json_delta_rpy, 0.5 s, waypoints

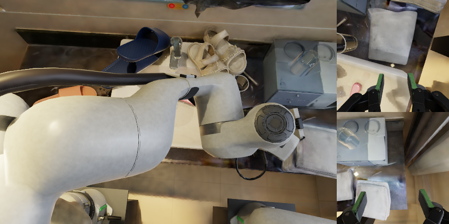R 350 -650 398, 49 1 -87, 0 -100 -2, 91. L 275 -229 217, 21 -17 -96, -95 -25 -17, 46. Camera 70 -3 946, 33 4 -94, 8 -100 -2

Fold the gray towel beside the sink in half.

{"left": {"position": {"x": 0.5, "y": -79.5, "z": -75.0}, "rotation": {"roll": 2.2, "pitch": 2.1, "yaw": -11.1}, "grip": 0.44}}
